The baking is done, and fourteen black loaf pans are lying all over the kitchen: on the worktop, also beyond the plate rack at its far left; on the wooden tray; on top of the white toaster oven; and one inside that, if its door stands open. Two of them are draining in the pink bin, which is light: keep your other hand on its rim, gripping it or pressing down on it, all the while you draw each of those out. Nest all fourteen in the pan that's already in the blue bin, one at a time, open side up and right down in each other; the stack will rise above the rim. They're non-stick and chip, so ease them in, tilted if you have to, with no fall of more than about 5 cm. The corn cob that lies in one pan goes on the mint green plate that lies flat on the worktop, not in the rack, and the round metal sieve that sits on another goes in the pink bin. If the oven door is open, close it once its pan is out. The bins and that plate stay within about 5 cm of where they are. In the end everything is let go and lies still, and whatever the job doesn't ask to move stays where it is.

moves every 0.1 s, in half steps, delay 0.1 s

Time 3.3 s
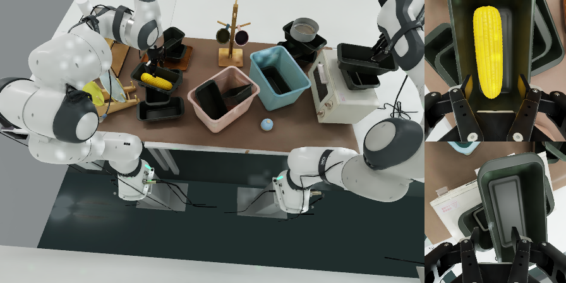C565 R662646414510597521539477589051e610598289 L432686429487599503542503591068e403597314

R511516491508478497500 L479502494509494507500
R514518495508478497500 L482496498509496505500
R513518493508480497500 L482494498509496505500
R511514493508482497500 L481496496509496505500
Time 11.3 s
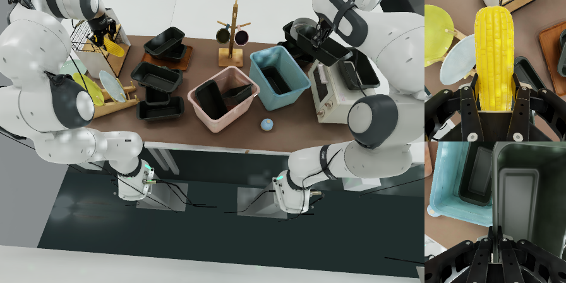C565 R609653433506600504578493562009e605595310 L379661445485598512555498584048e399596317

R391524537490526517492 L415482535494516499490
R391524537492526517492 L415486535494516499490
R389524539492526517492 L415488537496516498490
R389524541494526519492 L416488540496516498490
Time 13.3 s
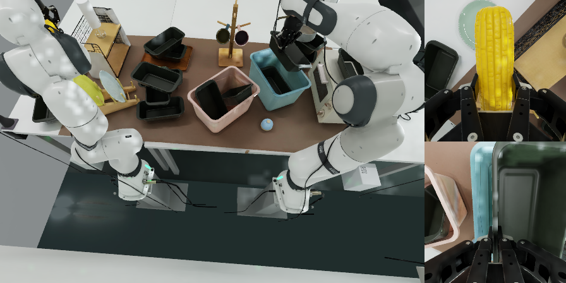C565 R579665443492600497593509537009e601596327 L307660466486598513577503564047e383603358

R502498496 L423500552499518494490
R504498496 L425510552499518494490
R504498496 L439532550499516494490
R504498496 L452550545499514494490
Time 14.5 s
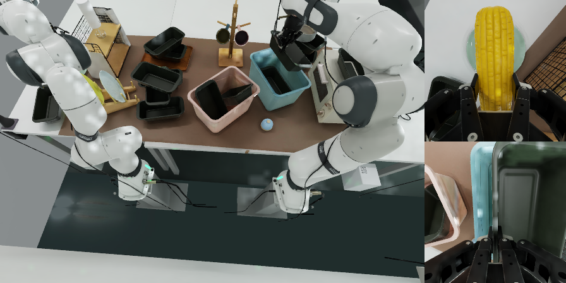C565 R579665443492600497593509537009e601596327 L284687475487599511583504556047e370618375

R500504498 L500586522507508493490
R502504498 L498588522507508493490
R502504498 L504560520507508493490
L504554520505508493490
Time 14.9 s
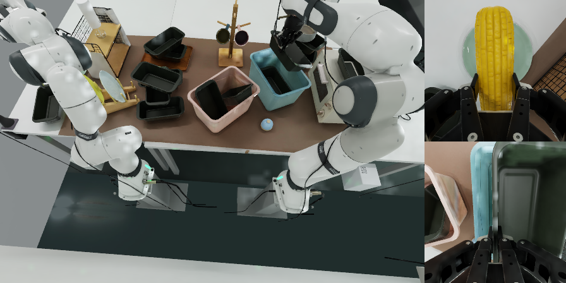C565 R579665443492600497593509537009e601596327 L281701476488599512584504555047e369621378

L506546520505508493490
L506544522507508493490
L508532519508506495490
L508530519508506495490
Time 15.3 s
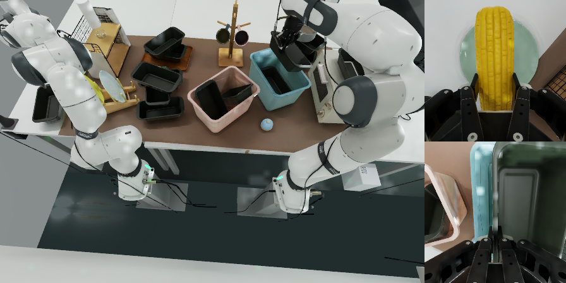C565 R579665442492600496593509537009e601596326 L280709476488599511584504554048e367623380

L510524517507506493490
L510522519507506493490
L510520517505506493490
L508518519506506495490
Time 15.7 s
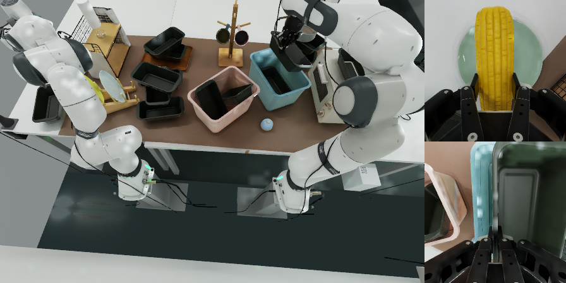C565 R579665442492600496593509537009e601596326 L279713476488599512584504553048e366625381

L510518519506506495490
L510516521508506495490
L510516519507506493490
L510510517507506493490
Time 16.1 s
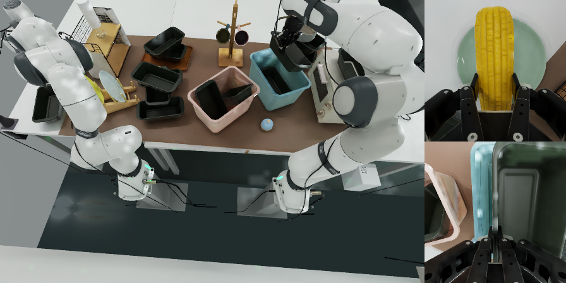C565 R579665442492600496592509537009e601596326 L279716477488599512585504553048e365626382

L512506517507506493490
L512500517505504493490
L514498519506504495490
L514496519506504495490
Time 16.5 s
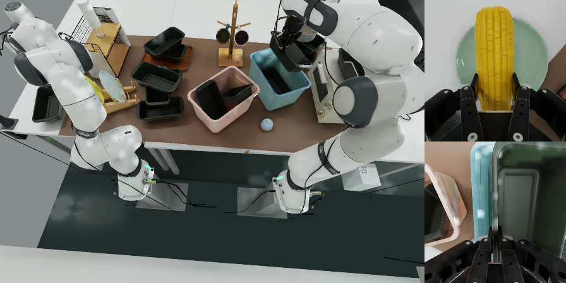C565 R579665443492600497592509537009e601596326 L278717476488599512585504553048e365627382

L514496519506504495490
L512496517506504495490
L507496511504504498490
L503496508
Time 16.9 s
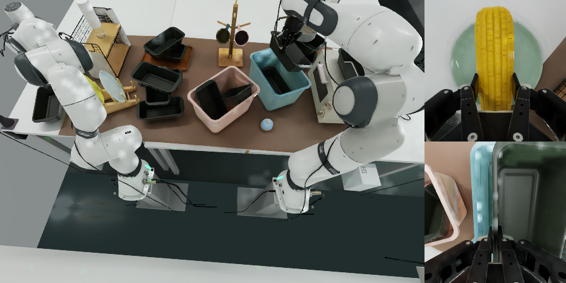C565 R579665443492600497592509537009e601596326 L280718478490599514586501552048e365627382

L498496504
L498496502
hold
hold
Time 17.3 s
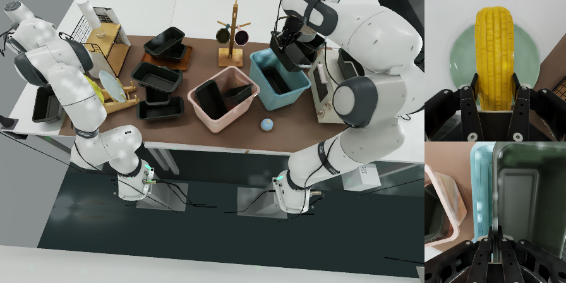C565 R579665443492600497592509537009e601596326 L280717479490598515586501551048e365627382

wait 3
R500528500498502500492 L500526500
R498558500 L500548500
R498582498 L500562500
R498596498498502498492 L500568500
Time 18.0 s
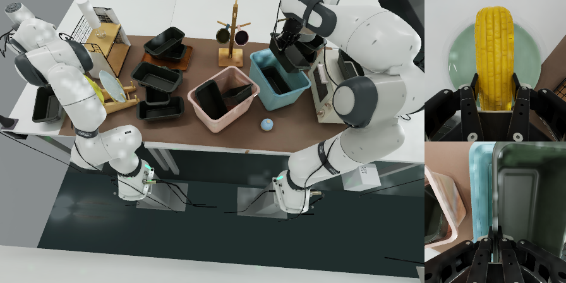C565 R579669443492600497593509537009e601596326 L280720479491599515586500551048e365628383

R498600498 L500558498
R496598500 L502544496
R496598502 L501530494
R494596505 L503522494
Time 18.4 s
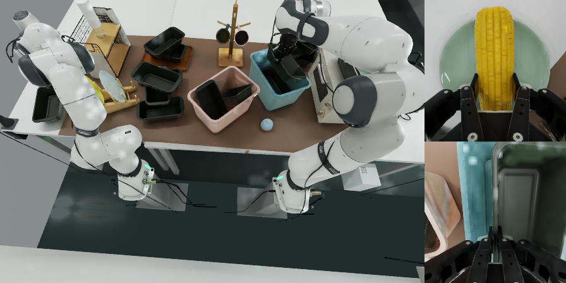C565 R580685442492600497593508536009e601596327 L279728479491599514586501551048e363631385

R494596505 L503516494500500500523
R494594505 L505514491500500500523
R492586505 L505514491500500500523
R492576505 L505514493500500500515
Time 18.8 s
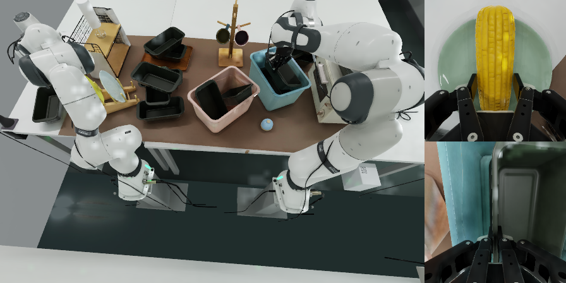C565 R580699442493600497593508535009e600597330 L279729479491599514586500551067e363631385

R492558505 L505488491
R490546505 L505460489
R491532507 L506434483
R491524507 L510412477496500500500
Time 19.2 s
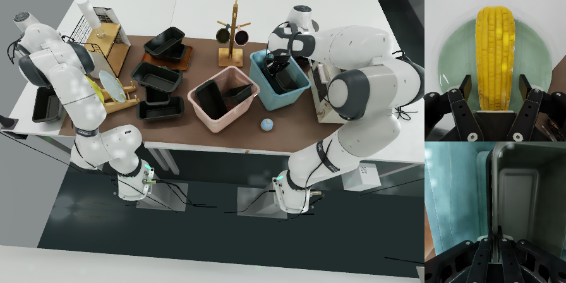C565 R580706442493600496593508535009e600597333 L279728480491598515586500551070e363631385

R491518507 L515410450486504499500
R491516507 L519418426476508500500
R491518507 L519440404466510503493
R491518507 L519460392462512506493
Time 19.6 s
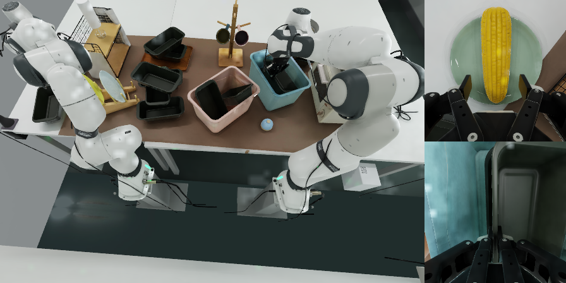C565 R580708442493600497593508535009e600598333 L280716475492599511587501549070e365626381

R491516507498498500530 L523476385460514506491
R491514507498498500530 L526484381458514506500
R491512507498500500530 L530486376458514506494
R491514507498500500517 L530484372459514508500
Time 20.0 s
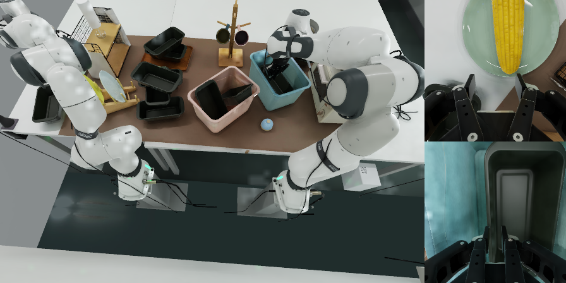C565 R580709442493600497593508535034e600598334 L282712461491599492591512541060e368622379

R491488507 L531484370459514508493
R493462507 L531486368459514508500
R493436507 L531498370461514510493
R494414501 L528510373463514510500
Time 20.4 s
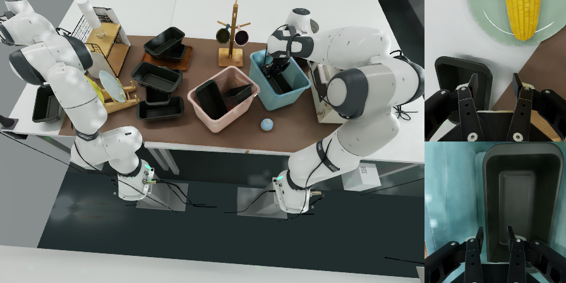C565 R580707443493600497593508536038e600598333 L284711448487596477592520532053e371619377

R500400496 L524530381469512509500
R505396493 L519544388473510507500
R523404490496504496500 L514532416482508506500
R541414488497506494500 L509516445489506507500
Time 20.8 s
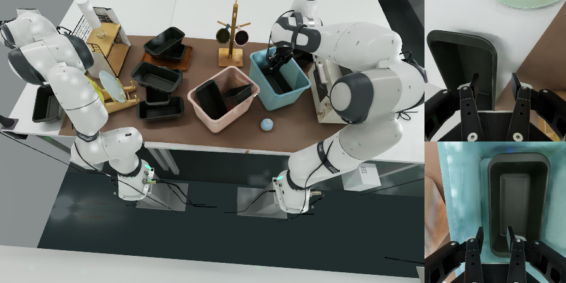C565 R580693443492600498593508536038e601596329 L286717435483592464593526524049e373616375

R563432486499508490500 L508498463495504507500
R581444482499510486500 L507488473497504506500
R592456479498512482500 L506486475497502506500
R598460476498512480500 L506488475497502506500
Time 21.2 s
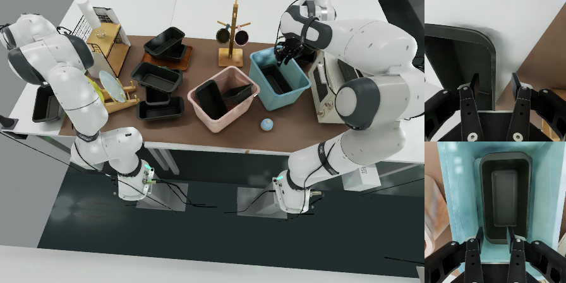C565 R589682441495600500595505532038e602595323 L286719432482591462594527522049e374615374

R598464474500514480500 L508492477
R598466472500516480500 L508500481
R599468468500516480500 L507504487
R599468466500516480500 L503506494
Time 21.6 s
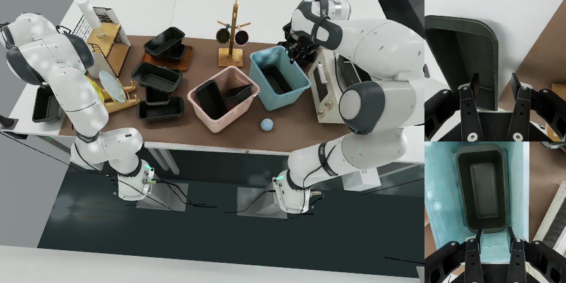C565 R603676439502600502596498528038e603595319 L287717429480590461593529520049e375613373

R599468464500518480505 L500506500
R597468464500518480505 L496502502
R597468464498518480506 L496500504
R597468466498518480500 L496500504
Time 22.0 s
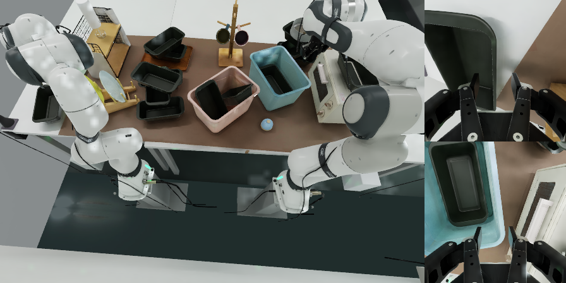C565 R615672437508600504597491522043e604595315 L287718428480590461593529521049e376613372

R597470466498518482500 L496500504
R597468468498518480500 L496500504
R599468468498518480500 L496500504
R599468468498518480500 L496500504
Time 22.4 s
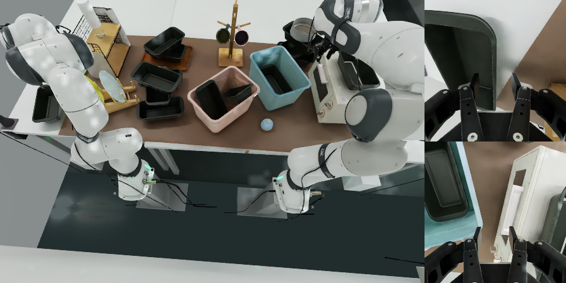C565 R629667433515599504597484517044e605595312 L287718428480590461593529521049e376613372

R572476475498516484500 L496500504
R566480477499514486500 L496500504
R562484480497514486500 L496500504
R564486480496514484500 L496502502
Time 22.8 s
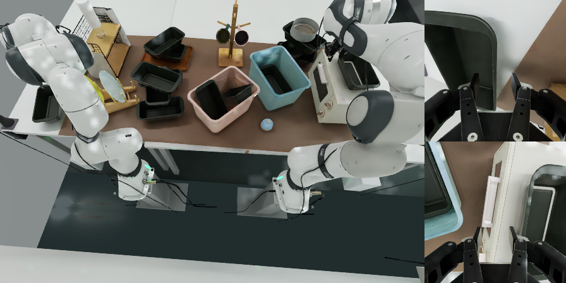C565 R641664431521598505597479511044e605595310 L287717429480590461593530521049e376613372

R551488483497512486500 L496502502
R543494486497512488500 L498504500
R539500488499510490500 L498504500
R539502488499510490500 L498504500
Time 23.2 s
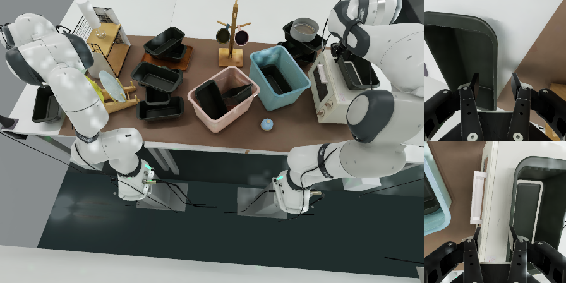C565 R646664429524597504597476509044e605595309 L287717429480590461593530521049e376613372

R537506490499510490500
R533508493499508490500
R532508495499508490500
R532508495499508490500
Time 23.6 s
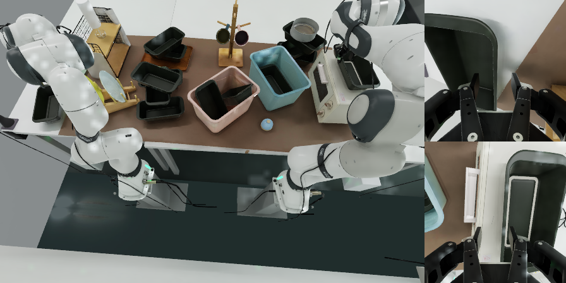C565 R649664428525597503597475508044e605595309 L287718429480590461593530521049e375614373

R532508497499508490500
R528508497501508490500
R522506500501506490500
R518504500499506492500
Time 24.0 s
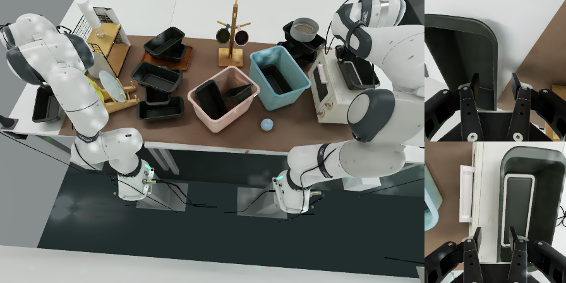C565 R652665427526597503596474507044e606595309 L286718429480590461593530521049e375614373

R516502500499506492500
R516500500499506492500
R516500500499506492500
R512502501499506494500
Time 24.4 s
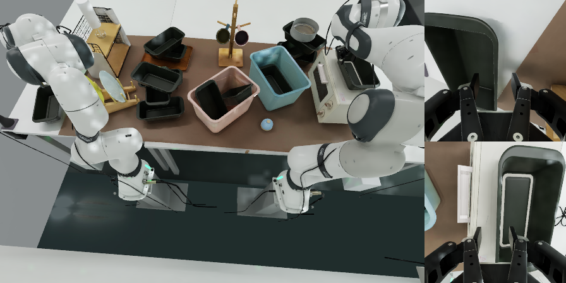C565 R652665427527596502596473506044e606595309 L286718429480590460593530521049e375614373

R506502501
R502502502
R500502504
R500502504
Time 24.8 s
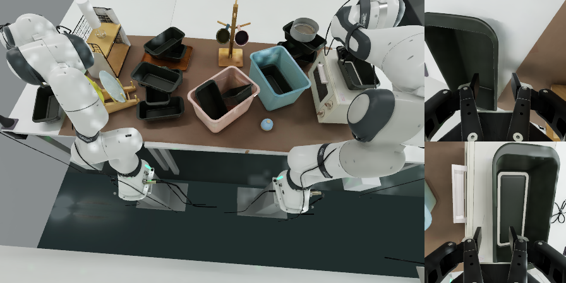C565 R654665427529596502596471504044e606595309 L286718429480590460593530521049e375614373

R498502504
R498500504
R498498504
hold
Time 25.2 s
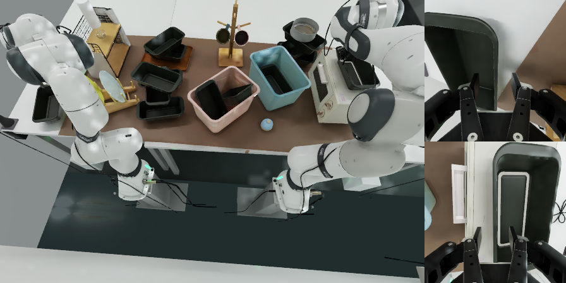C565 R654666427529596501596471504044e606595310 L286718429480590460593530521049e375614373

R500496502
R502496502
R502496502
R500496502
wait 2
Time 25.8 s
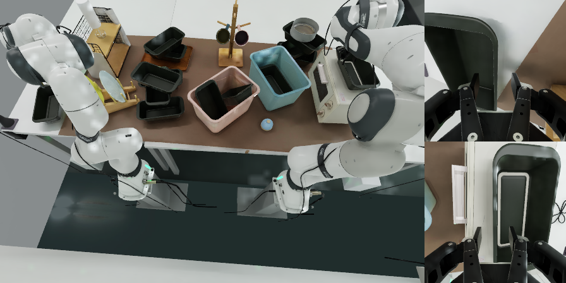C565 R654666427529596502596471504044e606595310 L286718429480590460593530521049e375614373

hold
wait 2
R508526499
R516552500
R522572500
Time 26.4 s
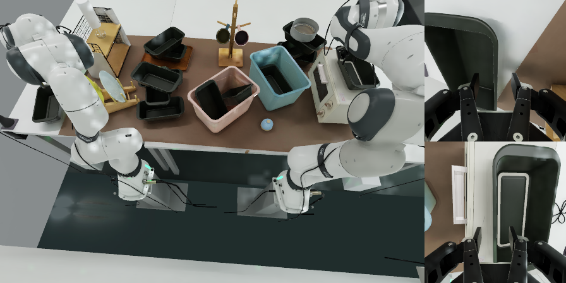C565 R654667428529596501596471504044e606595311 L286718429480590460593530521049e375614373

R524584498
R516564494500498500492
R507540493502498500492
R503518492502500500492
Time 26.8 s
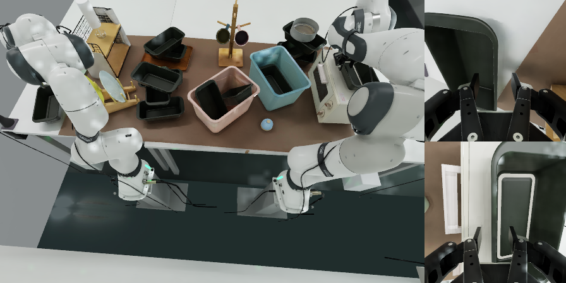C565 R657676429529596500596471505040e607595314 L286718429480590460593530521049e375614373

R501508492
R501506490504500500464
R501506490504500500464
R501506490504500500465
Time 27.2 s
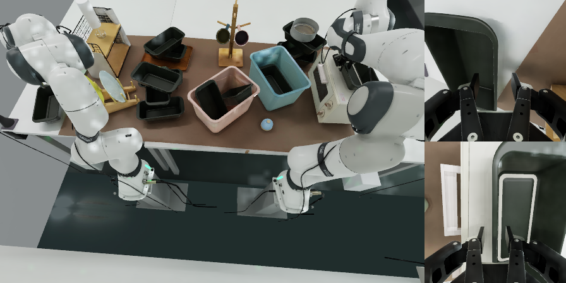C565 R657677429529596500596471505026e607595314 L286718429480590460593530521049e375614373

R501506490502500500483
R501506488502500500492
R501506488502500500492
R499482488502500502492
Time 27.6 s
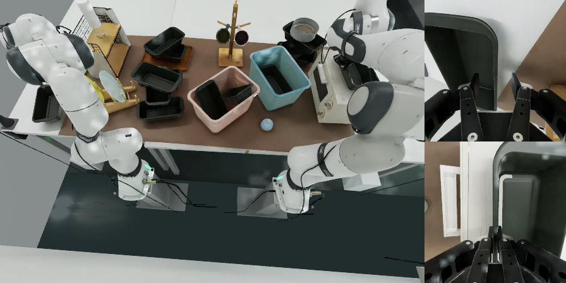C565 R657677429530596501595470504009e607595313 L286718429480590461593530521049e375614373

R495458488
R479436494500498502492
R464418500498496504492
R438420506497492508492
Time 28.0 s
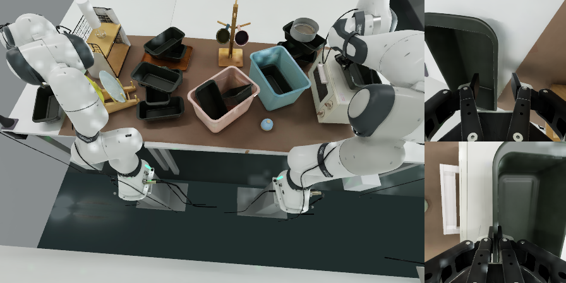C565 R657673428530595503595470504009e606595311 L286718429480590461593530521049e375614373

R417430514497490512492
R399450518496486517492
R392464521496486517492
R389470519496484519492
